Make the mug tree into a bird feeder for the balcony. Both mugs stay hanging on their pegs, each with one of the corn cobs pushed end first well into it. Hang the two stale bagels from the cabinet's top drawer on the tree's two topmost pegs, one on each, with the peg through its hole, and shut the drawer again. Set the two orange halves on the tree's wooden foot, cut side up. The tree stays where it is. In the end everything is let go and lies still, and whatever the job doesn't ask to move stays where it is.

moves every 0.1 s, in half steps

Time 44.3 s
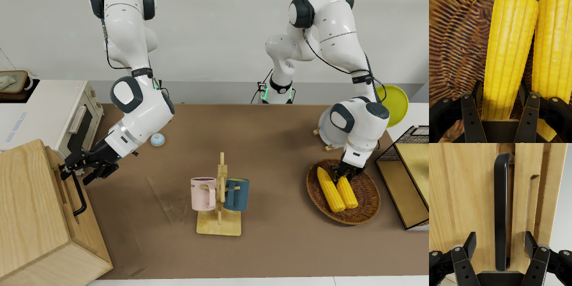C553 R405657330424542451465409476063e424602475 L633719366504597478402500480050e597603480

R499500504500500500460 L500498500500500500460
R499500504500500500460 L500500500500500500460
R499500504500500500460 L500500500500500500460
R499500504500500500470 L500500500500500500460
R499500504500500500482
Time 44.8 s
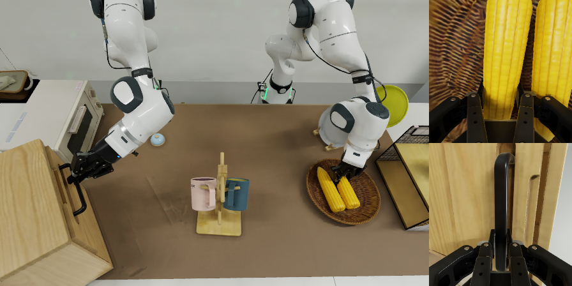C553 R405657330424542450465409476018e424602475 L633719365504597478402500480043e597603481

R499500504500500500482
R499500504500500500482
R499500504
R499500504
R499500504
R499500504
R512500513 L501472502
R526500521 L501442502
R537500530 L497416505
R545500536 L498398513
R550500539 L497394518
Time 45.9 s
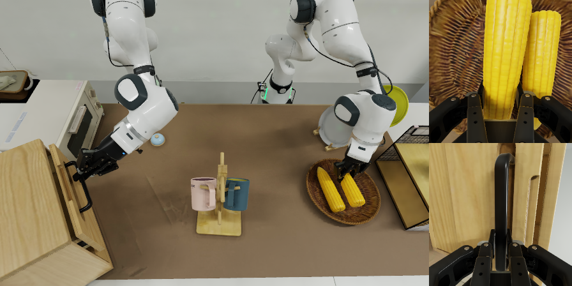C553 R409657333425542449465409476018e424601477 L632708364503597475402498480043e598600485

R539500532 L500424519
R542500533 L483434520508498504490
R547500536 L467442521511498509490
R555500541 L453438519514498510490
R563500547 L436440518515498514490
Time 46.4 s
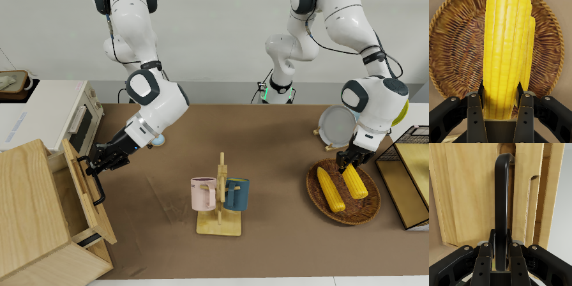C553 R417657338425542449465409476018e425600480 L627694366498598478402494480043e599597491

R569498552 L424446518516498518490
R571498553 L413454517515498522490
R554498540 L435470512512498517490
R554498540 L434472510512498519490
R555498541 L428470512513498521490
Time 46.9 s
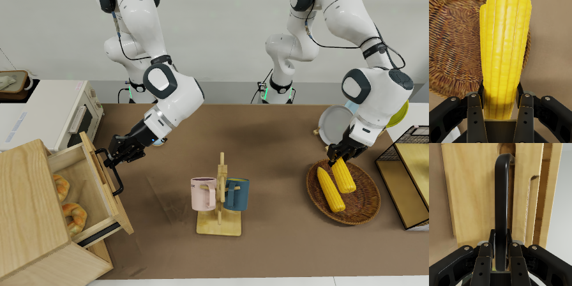C553 R427657344425542449466409476018e427599483 L614686368487598485403484480043e598596493

R563498547 L416464512516498524490
R552498540501506497490 L435472508512498517490
R557498543501506497490 L433470506512498517490
R560498544501506497490 L427470508513498521490
R567498548501506497490 L417464509516498524490
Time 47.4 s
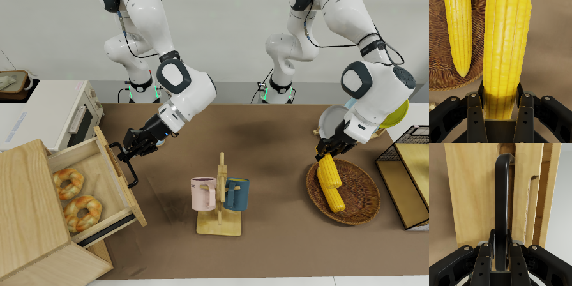C553 R436657351425541449466409476018e429598485 L600680370474596491406473479043e597596493

R554498540501506497490 L437474507512498517490
R557498541501506497490 L436474503514498517490
R557498541501506497490 L430474505514498519490
R562498545501506497490 L418468505515498522490
R551498536501506497490 L439478498514498517490
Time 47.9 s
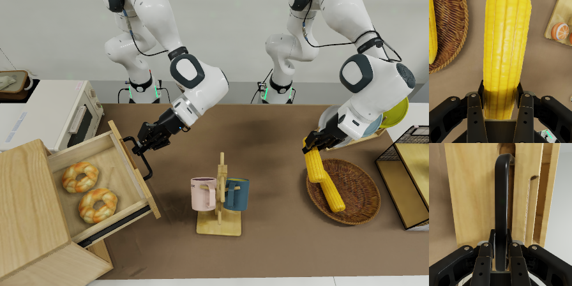C553 R446657357425541448466409476018e431598487 L586673372462592497410462477043e597597493

R546498534501506497490 L439478498514498517490
R541498531503508497490 L432478498514498519490
R541498531503508497490 L420472500517498522490
R534498527503508497490 L440480496514498517490
R531498524503508497490 L438480496514498517490
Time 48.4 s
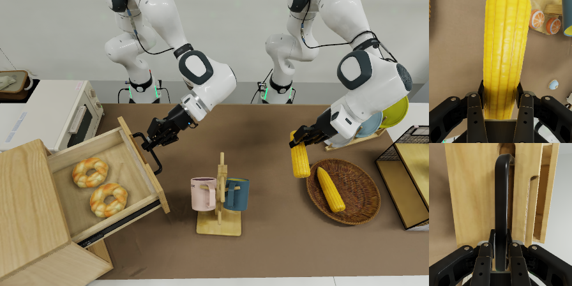C553 R451657360425541447466409476018e432598488 L573668374451587502415453475043e596597491

R528498523503508497490 L432476498514498519490
R528498523503508497490 L420470500517500522490
R525498519503508497490 L441480498513500515490
R525498519503508497490 L440480496514500517490
R525498519503510497490 L434476496516498518490
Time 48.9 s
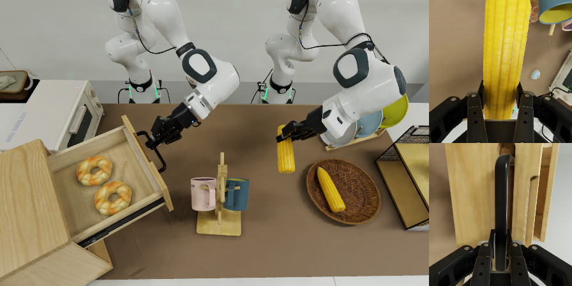C553 R454657362426541447466409476018e432598489 L560662375441580508421445472042e594598489

R525498519503510497490 L422470497517498522490
R522498518504510499490 L442480495514498517490
R517498515504510499490 L440480496514500517490
R515498514504510499490 L434476498514500519490
R512498513504510499490 L422470497517500522490
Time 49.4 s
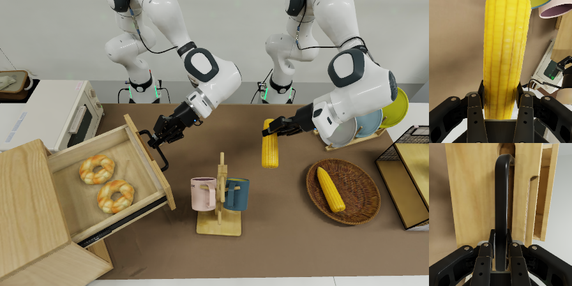C553 R455657363426541447466409476018e433598489 L546656376431572513429437468042e593599487

R512498511504510499490 L440480496514500517490
R512498511504510499490 L436492489514500517490
R510498512504510499490 L433500486516500516490
R506498506502508499490 L428502483516500518490
R501498504 L438506484513500515490
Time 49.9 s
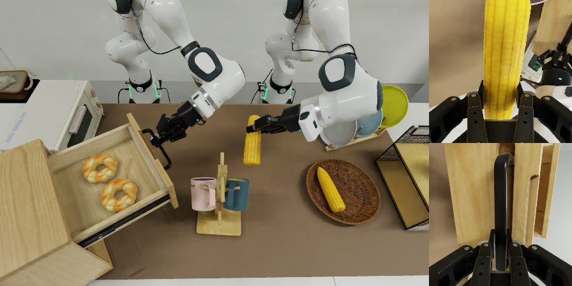C553 R457657364425542450465409477018e434599488 L533653376424562517436432464042e591601484

R496498501 L454516479512500511490
R496498499 L467522475509500510490
R496498499 L473526475508500506490
R496498499 L478526476508500506490
R496498499 L482522476506500505490
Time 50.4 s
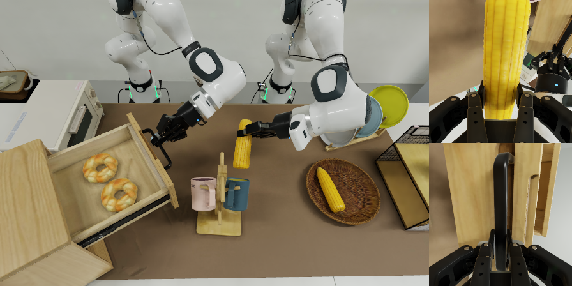C553 R457657364424542451464409477018e435600488 L526656374421558519440430462042e590604480

R496498499 L485520478506500505490
R496498499 L486518477
R496498499 L486518477
R496498499 L485518478
R496498499 L490516480
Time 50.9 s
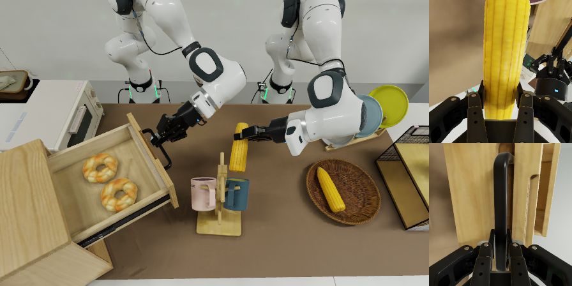C553 R457657364424542451464409477018e435600488 L524658373420557520440430461042e589606477

R496498499 L492512482
R496498499 L497510484
R496498499 L497508484
R496498499 L498508486
R496498499 L498508486
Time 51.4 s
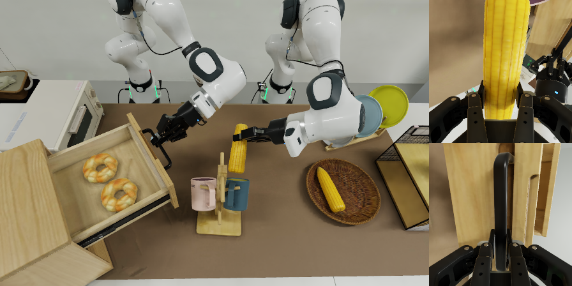C553 R457657364424542451464409477018e435600488 L523658372420556521440430461042e588606476

R496498499 L498508488
R496498499 L499506490
R496498499 L500502494
R496498499
R496498499
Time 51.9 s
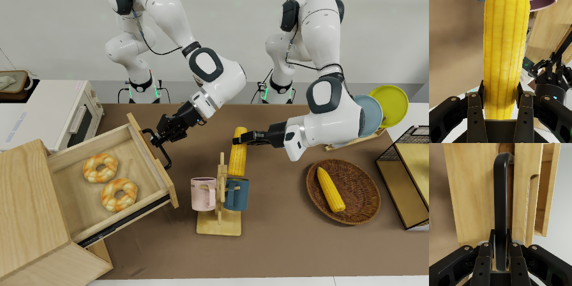C553 R457657364424542451464409477018e435600488 L523660370420556520441430460042e588608475

R496498499 L499496504
R496498499 L500498506
R496498499 L502500506
R496498499 L502500506
R496498499 L502500506
R496498499 L501500504
R496498499
R496498499
R496498499 L500516481
R496498499 L500530460
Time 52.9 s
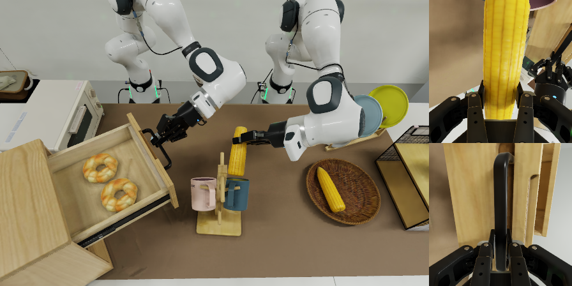C553 R457657365424542451464409477018e435600488 L523660370420556521441430460042e588609474

R496498499 L499546437
R496498499 L495554424
R496498499 L492554423
R496498499 L492542433
R496498499 L491534444
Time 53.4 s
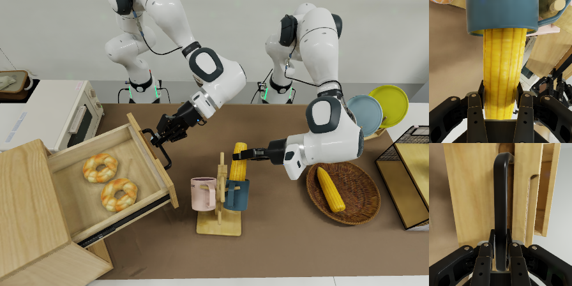C553 R457657365424542451464409477018e435600488 L523669360420556520441430460042e588617465

R496498499 L492526454
R496498499 L494522460
R496498499 L494520466
R496498499 L494518473
R496498499 L494516475
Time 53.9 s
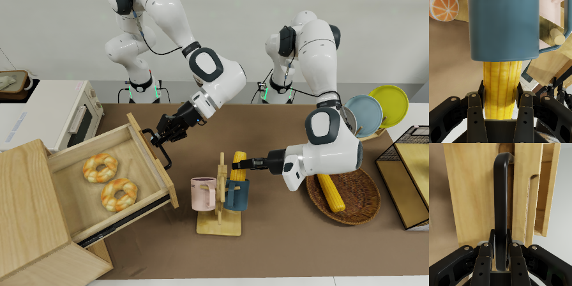C553 R457657365424542451464409477018e435600488 L523673355420556521441430460042e588624459

R496498499 L495516477
R496498499 L495514477
R496498499 L493514479
R496498499 L493510483
R496498499 L494506487
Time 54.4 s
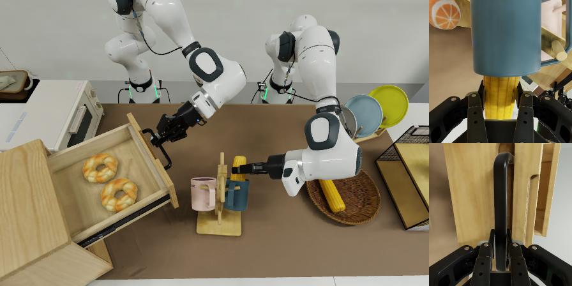C553 R457657365424542451464409477018e435600488 L523675352420556521441430460042e588627457

R496498499 L493502492
R496498499 L494500494
R496498499 L494500494
R496498499 L496500495
R496498499 L496502495
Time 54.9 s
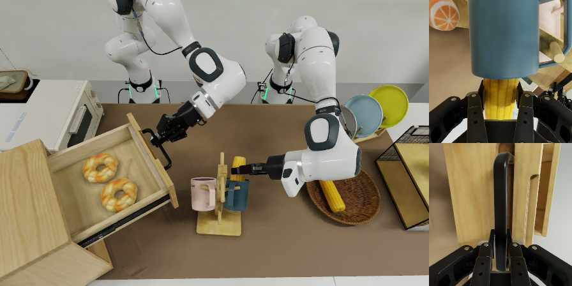C553 R457657365424542451464409477018e435600488 L523675352420556521441430460042e588628456

R496498499 L497502497
R496498499
R496498499
R496498499
R496498499
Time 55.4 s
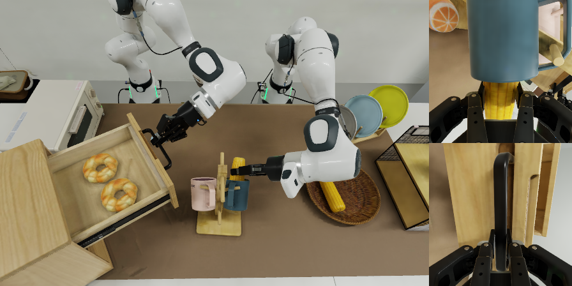C553 R457657365424542451464409477018e435600488 L522675351420556521441430460042e587629456

R496498499
R496498499
R496498499
R496498499500500500540 L500500500501500502533
R496498499500500500540 L500500500501500502533
R496498499500500500540 L500500500501500502533
R505500494499496498529 L500502500500500500524
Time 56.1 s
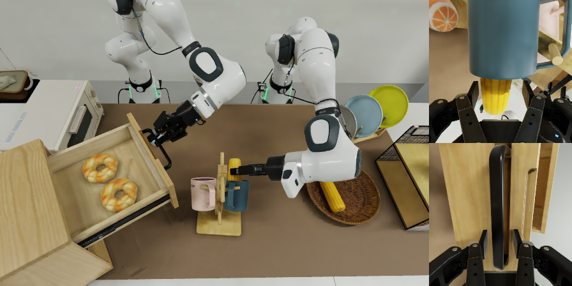C553 R456657365422542453465409478046e435600488 L522675351419555521441429460070e588629456

R508504491501494497517 L500502500500500500511
R508504491501494497505
R508504491
R508506491
R505504494
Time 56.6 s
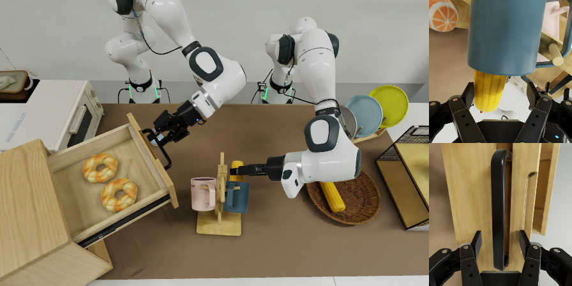C553 R457657365423542451465409477057e435600488 L522675351419555521441430460075e588629456

R501504496
R497502499
R496502499
R496502499
R517490514 L523484495
R538476528 L549468489
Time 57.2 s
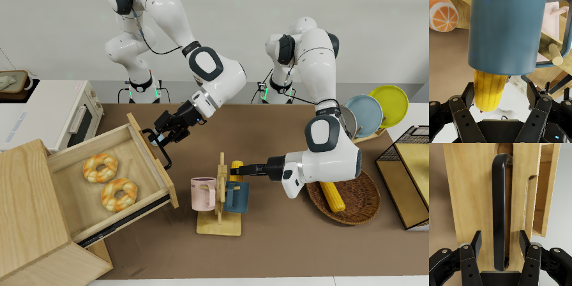C553 R458657365424543450464410476057e434599488 L523674351419555521441429460075e588629456

R539462525506496492500 L573458485499500496500
R529450520512492486500 L589456484496498493500
R514442510515492481500 L594462485495500491500
R505456503512494486500 L567480492496500489500
R498458494513492481500 L566504504491500478500
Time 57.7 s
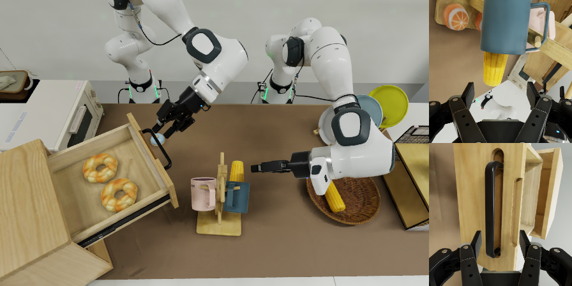C553 R462648368432553450458415468057e431597492 L538666349419556518442428461075e594629455

R496462487516488478500 L571526513484500469500
R497464484516488478500 L569530520481500466500
R491460478518486476500 L579528530478500463500
R490460474519484473500 L587528538475498462500
R490468474518484476500 L580524540477498465500
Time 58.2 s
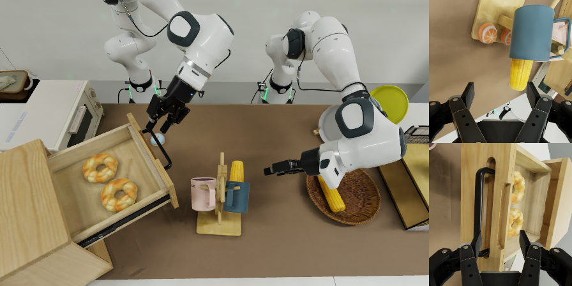C553 R460641365446569451448427455057e425594494 L551671349430571511430437467075e594622460

R483472467518484476500 L586526546477498465500
R481478460517482474500 L590530552474500464500
R481486460516484476500 L583530551477500467500
R474490451516484476500 L584530555477500467500
R472494446515482474500 L591532557475500466500
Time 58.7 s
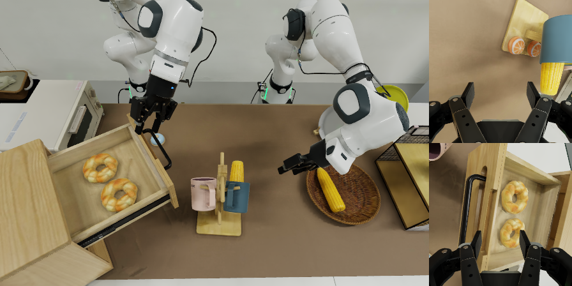C553 R456636358466582454443443442057e420593494 L565676352445584500419447474075e592610471

R475498447514484477500 L582528554478500469500
R471500440513482475500 L585528557477502467500
R470506432514480472500 L589528558475502466500
R475510433514482477500 L581526556477502467500
R470516425514482477500 L583526558477502467500
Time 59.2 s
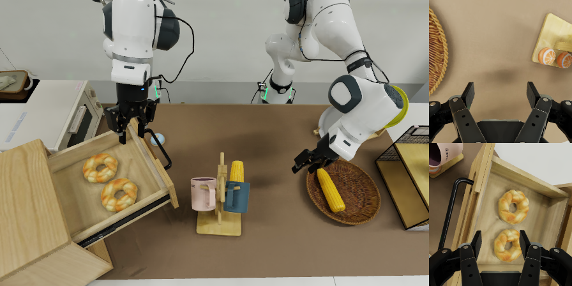C553 R448635350487590458441459430057e416594490 L580681356463592487411461478075e593602483

R473522420516482476500 L586526559475502466500
R479524425514484479500 L578524555478504469500
R480546429519484481500 L579524559478504469500
R485568438526484483500 L584524560477504465500
R493574450527486487500 L576522556478504469500
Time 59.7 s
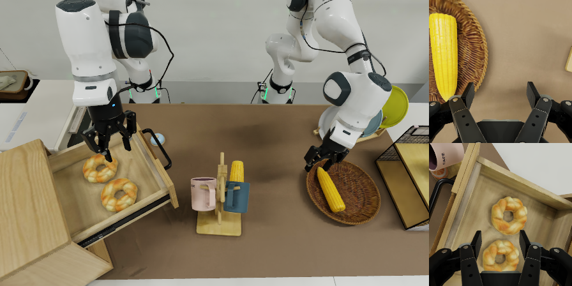C553 R441639340506594466444475422057e415598479 L596686360482595474405477481075e595597493

R498580459529490491500 L572520557478504471500
R504580467527490494500 L567518554479502473500
R509574476526492496500 L562516550480502475500
R511562482520494498500 L545512544483502480500
R510548486516494499500 L536510541486502483500
